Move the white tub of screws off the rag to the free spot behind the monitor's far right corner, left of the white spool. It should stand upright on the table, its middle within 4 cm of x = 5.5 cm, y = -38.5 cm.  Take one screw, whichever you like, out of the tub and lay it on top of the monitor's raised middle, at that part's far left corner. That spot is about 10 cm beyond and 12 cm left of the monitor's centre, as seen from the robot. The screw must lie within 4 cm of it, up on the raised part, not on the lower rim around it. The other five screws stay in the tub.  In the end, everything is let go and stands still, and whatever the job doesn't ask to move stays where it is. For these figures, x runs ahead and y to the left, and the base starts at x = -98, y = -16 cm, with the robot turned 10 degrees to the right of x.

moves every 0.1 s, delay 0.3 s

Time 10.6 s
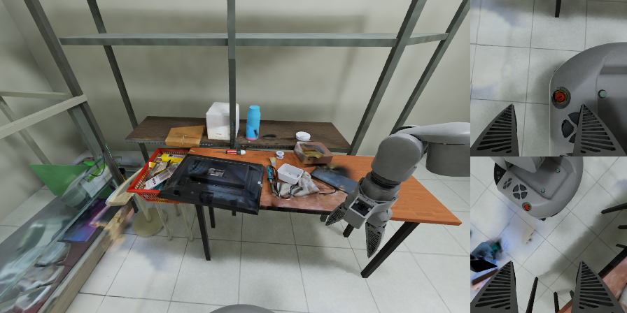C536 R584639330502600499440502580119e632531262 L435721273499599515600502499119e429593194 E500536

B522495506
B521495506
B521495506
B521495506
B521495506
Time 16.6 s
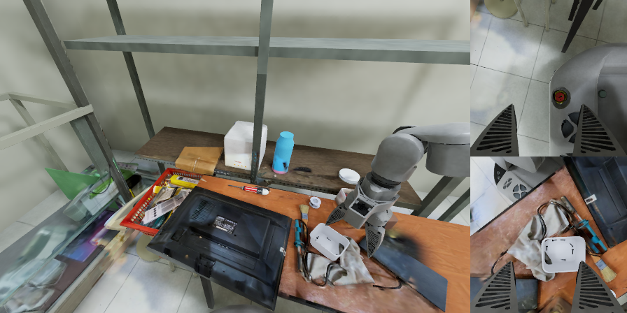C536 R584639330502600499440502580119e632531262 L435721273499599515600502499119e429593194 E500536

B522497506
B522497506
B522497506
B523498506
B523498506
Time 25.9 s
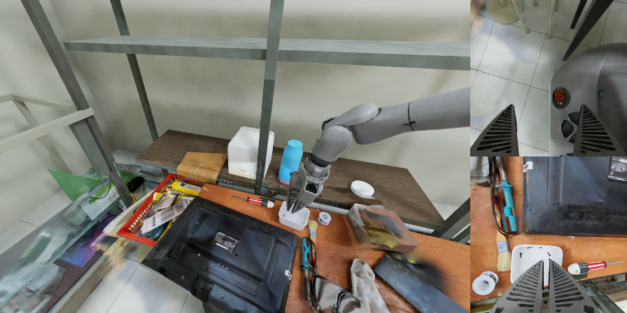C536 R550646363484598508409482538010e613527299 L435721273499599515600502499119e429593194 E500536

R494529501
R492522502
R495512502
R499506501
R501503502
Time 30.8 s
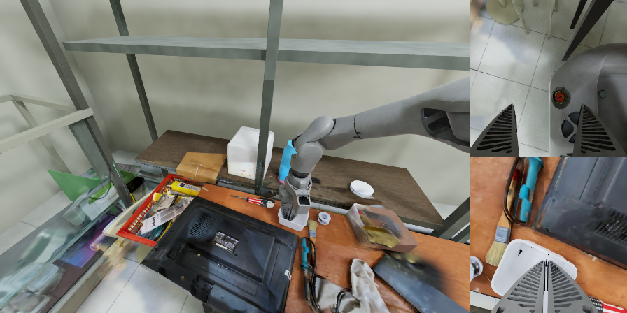C536 R550662363502600501400502503004e596535310 L435721273499599515600502499119e429593194 E500536

R487459503
R475467504501501501500
R451482503502503502500
R435492503503504503500e477506512
R427499500502504503500e471513513
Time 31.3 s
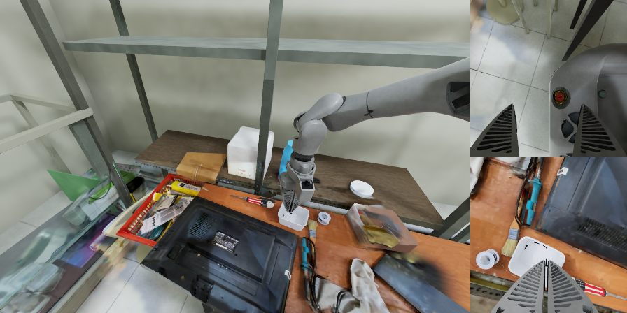C536 R547645362502600501400502503004e597527310 L435721273499599515600502499119e429593194 E500536

R428504495501505503500
R428504496501505503500
R427502498502505503500
R427502499502504503500
R426502498501504503500
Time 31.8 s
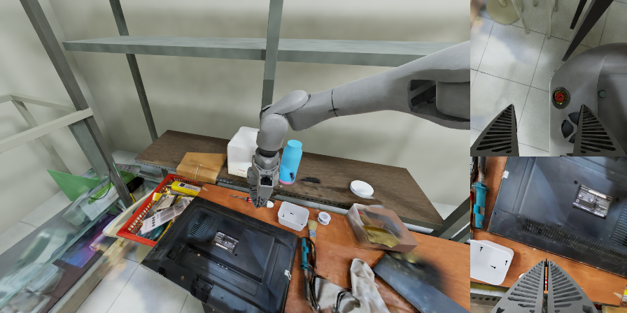C536 R515641363496600504401496511004e584528316 L435721273499599515600502499119e429593194 E500536

R428502497501505503500
R430503496501505503500
R446506496501503502500
R461510496501502502500
R480514497
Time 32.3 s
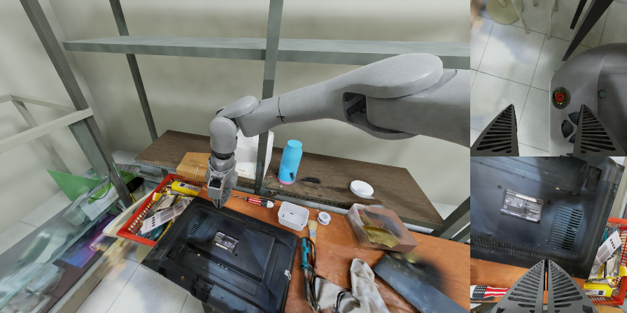C536 R480641364491599508402490519004e562535319 L435721273499599515600502499119e429593194 E500536

R491516498
R498514500
R500510500
R500505500
R499503500
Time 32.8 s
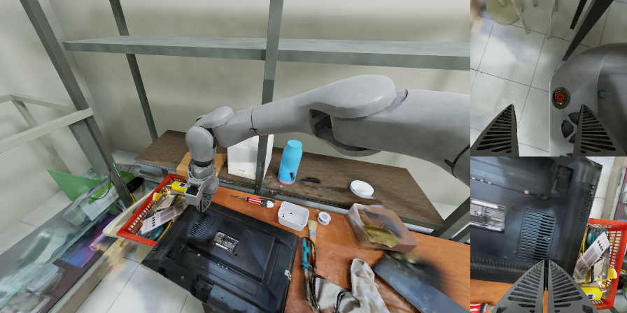C536 R466646363489599509403487521004e550541317 L435721273499599515600502499119e429593194 E500536

hold
hold
hold
hold
hold
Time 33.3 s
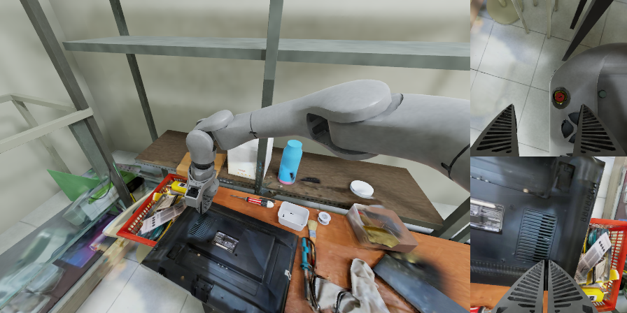C536 R466647363489599509403488521004e550542317 L435721273499599515600502499119e429593194 E500536

R500500500500500500521
R500499500500500500521
R500499500500500500513
hold
R501491499
R501482499
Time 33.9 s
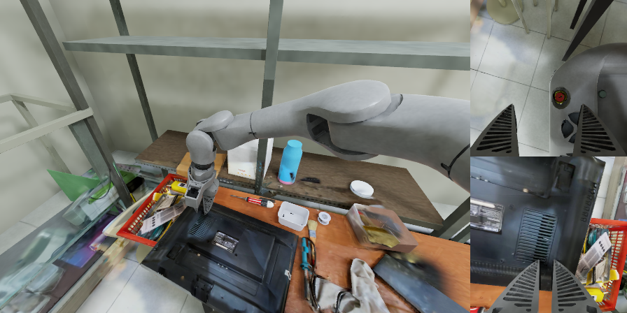C536 R466648363489599509403487521022e550542317 L435721273499599515600502499119e429593194 E500536

R499474496
R498471493
R498475492
R498480493e502479502
R499488496e500485501
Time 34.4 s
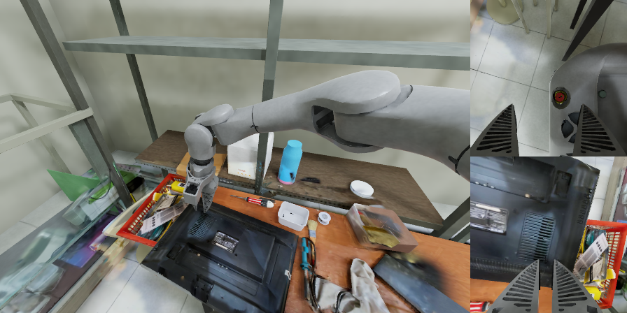C536 R466642361489599509403488521023e551538318 L435721273499599515600502499119e429593194 E500536

R499493501
R499497501
R499498500
R499498500
R499498500
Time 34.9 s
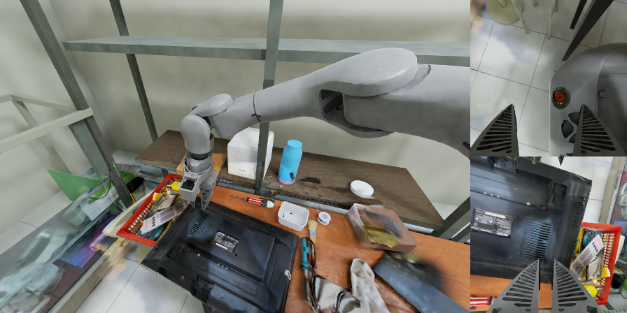C536 R466636359489599509403488521023e553532318 L435721273499599515600502499119e429593194 E500536

R499498500
hold
hold
hold
hold
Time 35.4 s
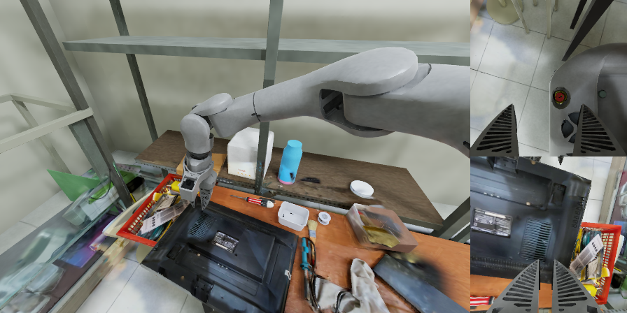C536 R466635359489599509403488521023e553532318 L435721273499599515600502499119e429593194 E500536

hold
hold
hold
hold
hold
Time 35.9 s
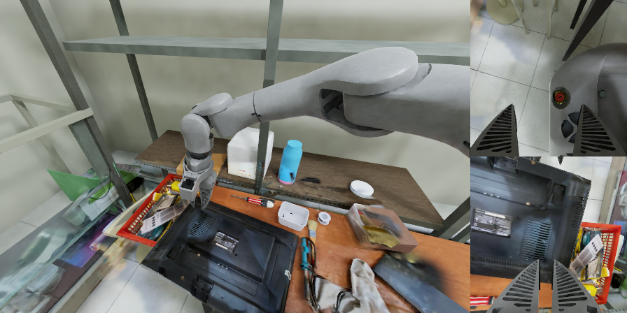C536 R466635359489599509403488521023e553532318 L435721273499599515600502499119e429593194 E500536

done
